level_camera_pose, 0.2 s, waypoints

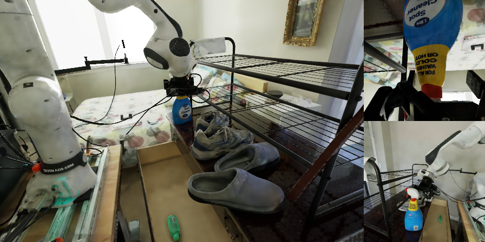R -34 238 901, -7 63 77, -100 -1 -8, 79. Camera 427, -3 42 91, 100 7 0
R491560475493563577400499492079

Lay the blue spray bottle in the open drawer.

R494566482493564577400500492079
